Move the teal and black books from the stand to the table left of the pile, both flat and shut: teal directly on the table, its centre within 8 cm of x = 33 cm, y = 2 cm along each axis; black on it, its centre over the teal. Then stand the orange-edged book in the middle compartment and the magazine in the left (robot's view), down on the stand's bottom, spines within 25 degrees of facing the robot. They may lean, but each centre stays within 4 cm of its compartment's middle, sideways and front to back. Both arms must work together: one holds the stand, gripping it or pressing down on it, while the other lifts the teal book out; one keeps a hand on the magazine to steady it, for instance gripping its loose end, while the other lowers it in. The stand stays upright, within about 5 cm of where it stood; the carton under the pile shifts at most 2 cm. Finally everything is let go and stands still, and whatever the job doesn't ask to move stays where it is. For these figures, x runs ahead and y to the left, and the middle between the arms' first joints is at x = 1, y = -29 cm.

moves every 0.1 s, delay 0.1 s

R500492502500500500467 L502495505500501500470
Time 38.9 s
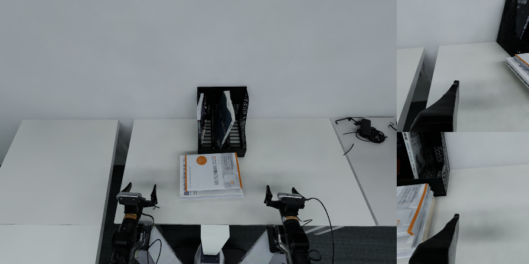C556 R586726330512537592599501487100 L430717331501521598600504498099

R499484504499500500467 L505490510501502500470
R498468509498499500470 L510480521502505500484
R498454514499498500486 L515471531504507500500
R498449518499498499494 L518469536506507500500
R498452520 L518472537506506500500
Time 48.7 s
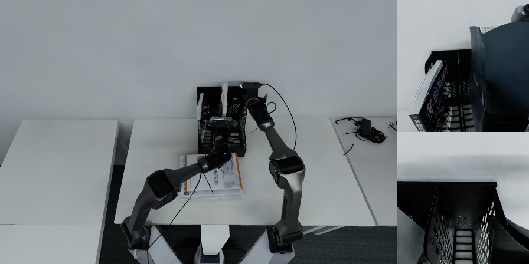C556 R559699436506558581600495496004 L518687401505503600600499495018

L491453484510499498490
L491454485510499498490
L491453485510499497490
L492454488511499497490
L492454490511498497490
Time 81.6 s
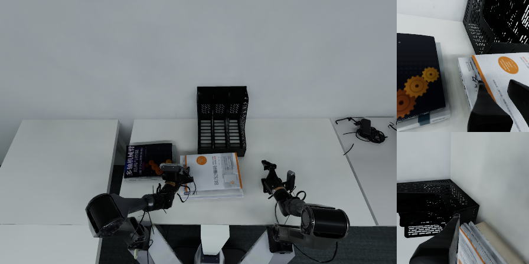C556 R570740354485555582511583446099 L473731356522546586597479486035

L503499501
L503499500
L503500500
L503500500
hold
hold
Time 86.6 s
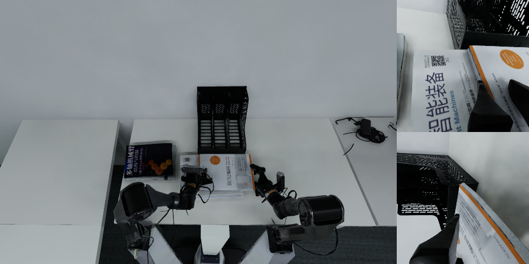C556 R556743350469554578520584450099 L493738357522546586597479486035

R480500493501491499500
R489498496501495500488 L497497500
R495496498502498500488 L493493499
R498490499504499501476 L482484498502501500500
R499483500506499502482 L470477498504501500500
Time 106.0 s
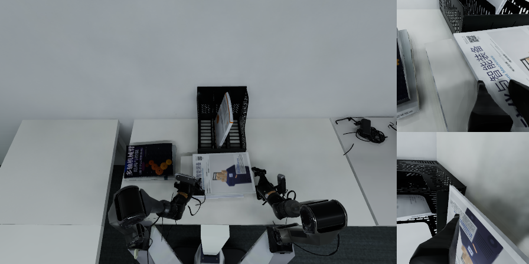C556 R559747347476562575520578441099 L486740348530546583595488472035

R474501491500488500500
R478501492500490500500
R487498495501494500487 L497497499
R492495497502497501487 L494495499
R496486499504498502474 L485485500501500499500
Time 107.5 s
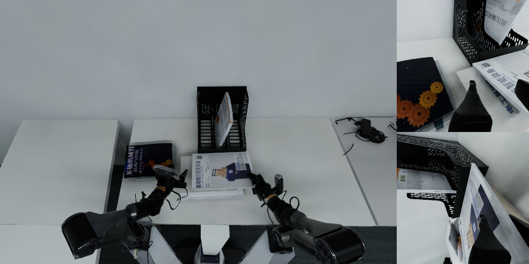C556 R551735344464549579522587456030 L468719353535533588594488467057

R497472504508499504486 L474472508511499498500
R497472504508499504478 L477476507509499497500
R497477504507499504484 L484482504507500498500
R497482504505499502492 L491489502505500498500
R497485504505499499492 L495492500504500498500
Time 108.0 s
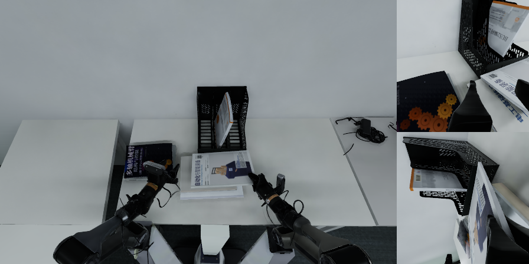C556 R550729345462543582516590460009 L461712356536524590593490466057

R496477504505498497493 L496493500503499498500
R494469503506497495493 L496494500503499498500
R493458502506495491493 L496494500503498498500
R492451501508493488493 L496494500503498498500
R493456500506494491493 L497495500503499499500
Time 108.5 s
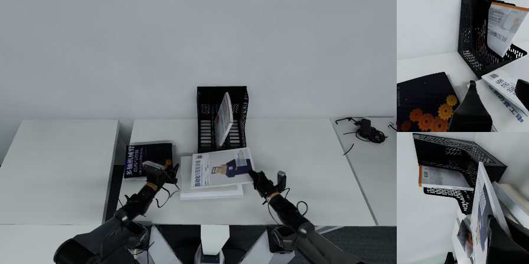C556 R550721345463544582524590463008 L460711356536523590593489466057

R493454499507494491493 L498495501
R492448499509493490493 L499496501
R493447499510493491493 L499498501
R493443500511493491493
R492439501512492490493
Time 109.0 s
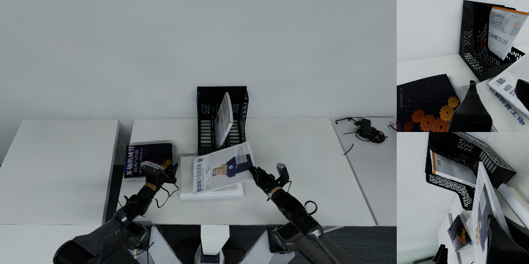C556 R549710344464548580545584469008 L460710356535521591594489466057

R492440501512493492493
R492438501513493493493
R492436500514493493493
R493438500514494493493
R490438501514493491493
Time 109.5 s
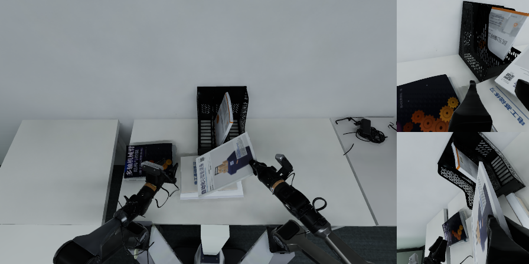C556 R548693345465548581563575483008 L460710356535520591593489466057

R489438502515493490493
R491448502512494493493
R487454502513493492493
R483457502513491489493
R477460503515490487493
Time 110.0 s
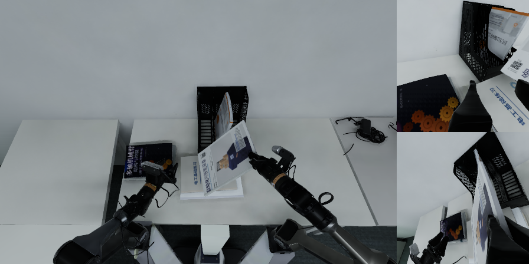C556 R545679346465544582577563499008 L460710356535520591593489466057

R474462504516489486493
R472466505516490485493
R471467505516491485493
R471467505516493484493
R472467505516494484493
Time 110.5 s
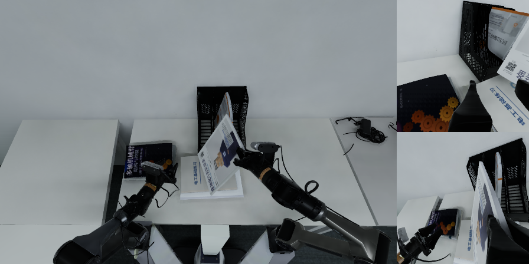C556 R534673349464544583591538519008 L460710356535520591593489466057

R475466505515497485493
R479468505514499487493
R484471505512501490493
R488473505510502492493
R491474504509503494493
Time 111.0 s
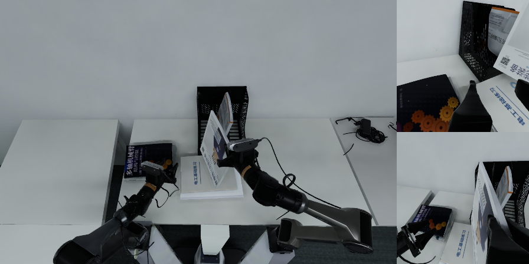C556 R524668351470542586596512527008 L460710356535520591593489466057

R494475503509503496493
R495475503508503497493
R497476503508502498493
R497476504507502498493
R497476504508503497493
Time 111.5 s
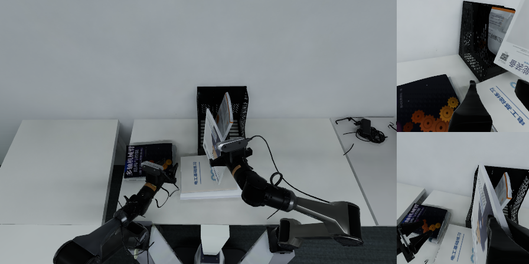C556 R520665352476541588597501526008 L460710356535520591593489466057

R498477503507503498493
R501478502507502500493
R503479502506501502493
R504479502506501503493
R504479502505501503493
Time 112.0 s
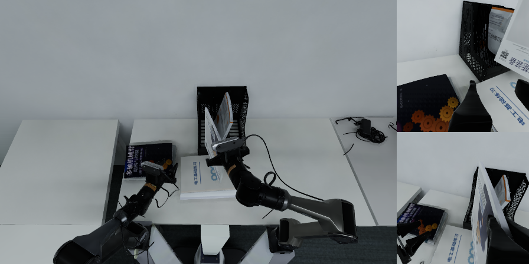C556 R519665352479540589597496524008 L460710356535520591593489466057

R504479502505501503493
R503482502505501503493
R503489501503501502493
R502494500
R502497500
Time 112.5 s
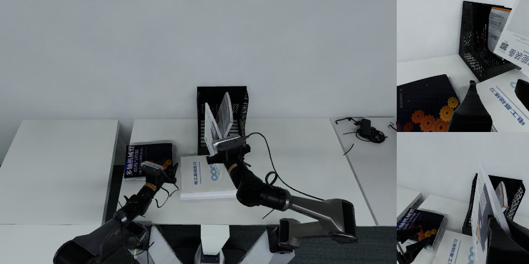C556 R519660353480536591597495523008 L460710356535520591593489466057

R501498499
hold
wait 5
R498500507500501500493
R495500514500503500493 L500499500
R490501527500506500493 L504495503501500499500
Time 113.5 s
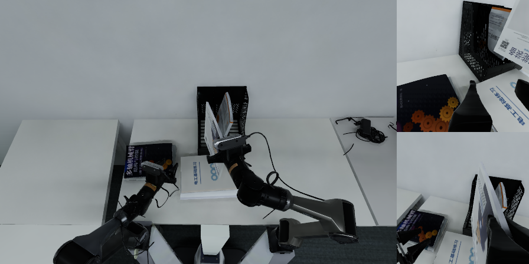C556 R519659353480535591597497522008 L460710356535520591593489466057

R484504537500508499493 L508490506503500499500
R484505533500507499493 L508489506503500499500
R483506534500507499493 L512481511505500498500
R483504537500507499493 L516478514506500497500
R483503543500508499493 L519474516508500496500
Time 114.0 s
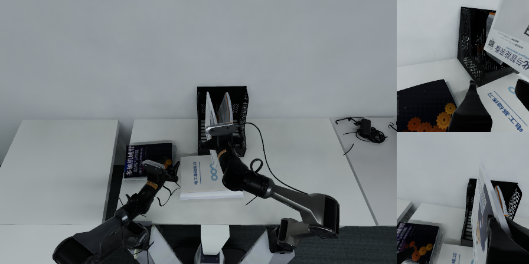C556 R516659365491535593599497511008 L463707357536517592593489465057

R487504533500506499493 L514479513506499497500
R488505530500505499493 L517477514507498497500
R488506530499505499493 L523474517508498497500
R488506533499506498493 L527469520509498496500
R491506529499506498493 L529469520509496497500
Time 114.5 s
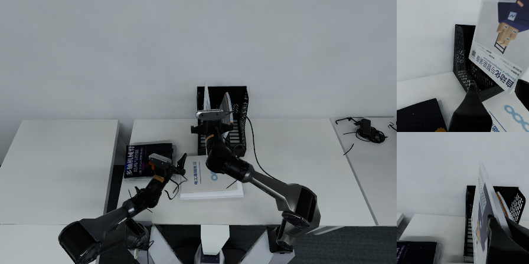C556 R510658379499534594600499501008 L471698363537507593593489464057

R494508524499505498493 L532471518508494497500
R496507518499504498493 L527476515507494498500
R498506511499502498493 L529482512505491500500
R500506507 L534485509504490501500
R501505504 L525490506503492501500
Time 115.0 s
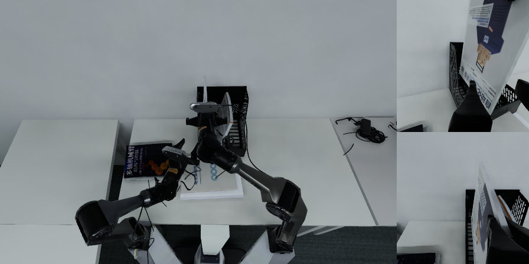C556 R508659386505534594600498495008 L484689369530497595595490470057

R501505504 L523496503501491503500
R500505504 L527500501500489504500
R501505504 L528503505499487505500
R500505503 L522506509498486505500
R500503502 L513505519498486503490
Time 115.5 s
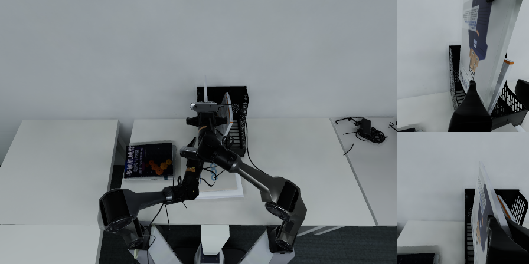C556 R508660387506534594600497495008 L495688370516496599599495484057

R499502501 L508504526498486502490
L504502529499488501492
L501501530499489501500
L499501524499492500500
L499500518500494500500
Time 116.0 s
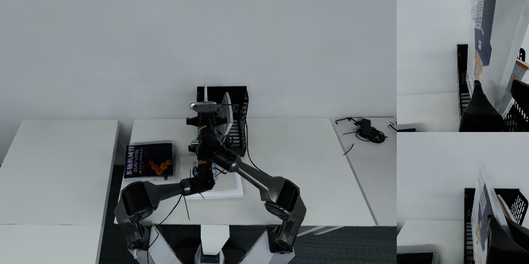C556 R508661387506535593600497495008 L499689379500497600600498500045

L500500510500496500460
L500500505500498500460
L500500502499499500470
L500499501499499499490
L501499501499500499491
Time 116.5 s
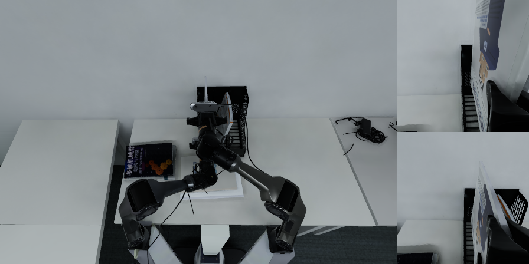C556 R509661387506535593600496495008 L499690382496497600600498504009

L501499501499500499491
L501499501500500499491
R499500504 L501500505
R499500508 L501500509
R499502519499501501493 L499502520499501500491
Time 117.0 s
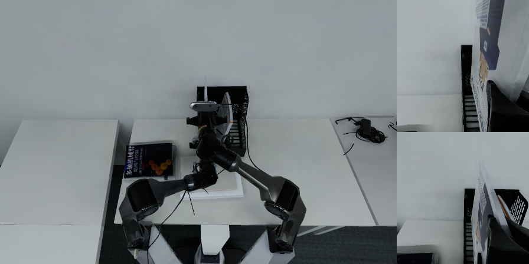C556 R508660388506535594600496495008 L499689383495497600600498505009

R499504528 L499504528
R501511533498502502493 L501511532498502501491
R502519533498502502493 L502518532498502501491
R505530524498502503493 L504529524499502502491
R507538516498501505493 L505537516499502503491
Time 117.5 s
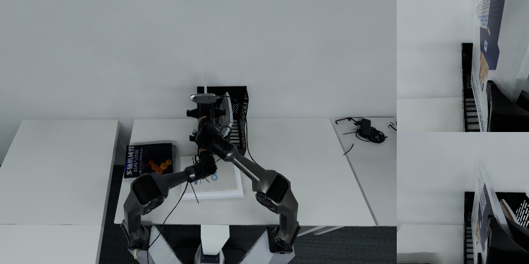C556 R508665399506536593600496495008 L498694394495500600600499505009

R506530508499501504493 L504530508500502503491
R507530504499501505493 L504529504500501503491
R509531502500501505493 L504530502500501504491
R507523500500500505493 L503522501501500503491
R508523501499500504493 L504522501500500503491
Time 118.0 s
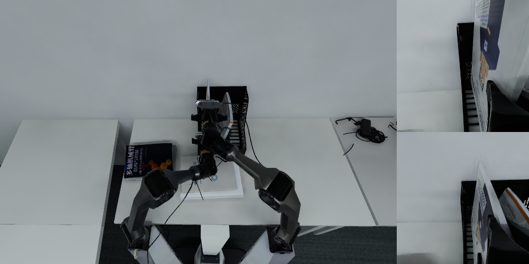C556 R511680403506539592600500494008 L500708397496502600600504504009

R509523502499501504493 L505522502
R510520503499501504493 L506519502500501502491
R510517503498501503493 L506516503
R508509502499501503493 L505509502500501501491
R506504501 L505504502
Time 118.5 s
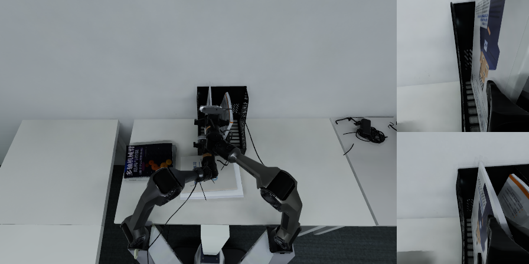C556 R513690405504541591600504494008 L501718398496505600600507504008

R505502500499501502540 L504501501501501501540
R505501499499501502540 L503501500501501500540
R505502498499502501532 L502501499501501500531
R506505499498503500512 L502500499501501500511
R506508499498503500500 L502499499
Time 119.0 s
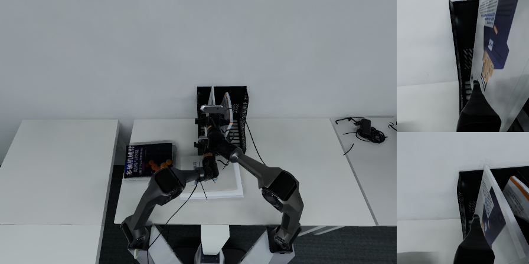C556 R513689405501539592600506496049 L502719398495504600600507504048

R506508499498502499500 L502499499
R506508499498502499500
R505507499
R504503494 L500500496
R503499489 L500500491
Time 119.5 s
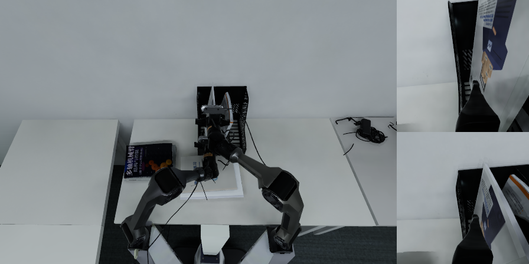C556 R514690405502540592600506495050 L502718399496503600600507504049

R502493479 L499500480
R501489470 L500498470
R501486462 L497494462499502500500
R504485459499498500500 L494489459499503499500
R504489469 L493490468499503498500
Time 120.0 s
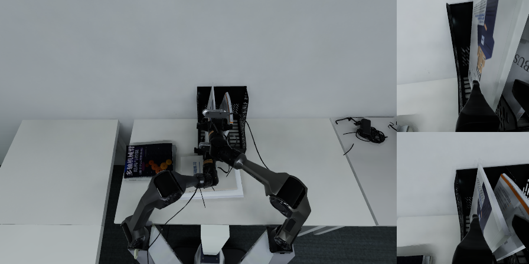C556 R516685395503540592600506495050 L502719389498504600600510501049

R511491471499494500500 L487488470500506498500
R516493473499492499500 L483488472500508498500
R515494476499491499500 L484488475500509499500
R512495482500489499500 L488488480501509499500
R511497486500489499500 L490489484500509499500
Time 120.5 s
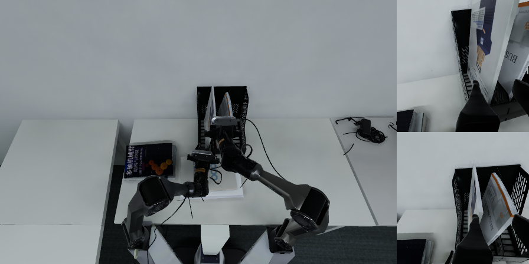C556 R522680384497540591600507501050 L497715379507504600599509492049

R511499490500490499500 L491492487500509499500
R508499492499492499500 L493494490499507499500
R506500493499493499500 L493496492499506500500
R503500495500494499500 L495498494498504500500
R502501496500495500500 L495499495498503500500
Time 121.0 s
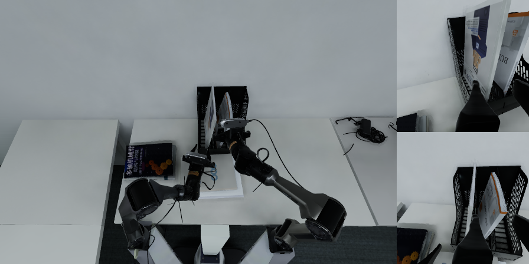C556 R528679380488541591599506510050 L494711375517502598598508482049

R502500496500495500500 L495499495498503500500
R503500495500494500500 L494499495499503500500
R504500495500494499500 L494499495499503500500
R501501497500495499500 L496499496498503500500
R498501498500497500500 L497499497
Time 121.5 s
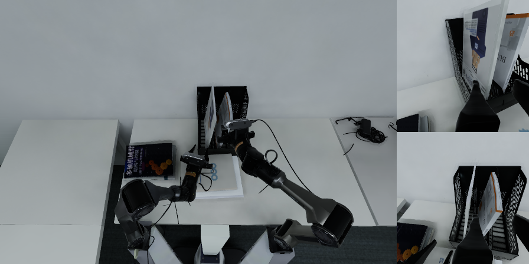C556 R530678379484541590599506515050 L493710374521502598597509479049

R496501499 L498500498
R496501499 L498501499
R496501499 L497501499
R496500499 L497501498
R497500499 L498501499
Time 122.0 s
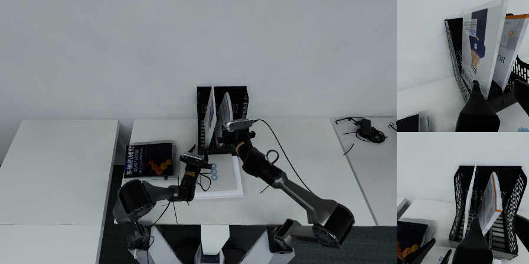C556 R530678379483541590598506516050 L492710373523503597597508477049

R498500499
hold
hold
hold
hold
hold
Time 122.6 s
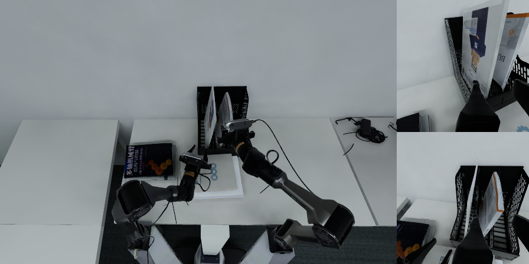C556 R530678379482541590598506517050 L492710373523504597597508477049

hold
hold
hold
hold
hold
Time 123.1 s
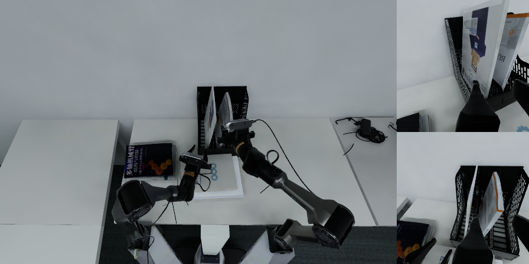C556 R530678379482541590598506517050 L492710373523504597597508477049

hold
hold
hold
hold
hold
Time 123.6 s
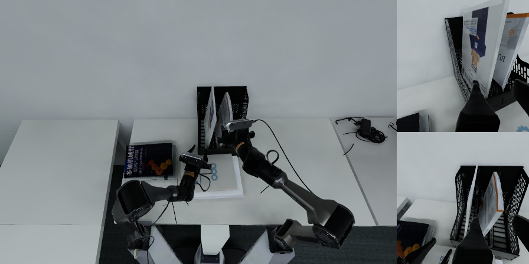C556 R530678379482541590598506517050 L492710373523504597597508477049

done
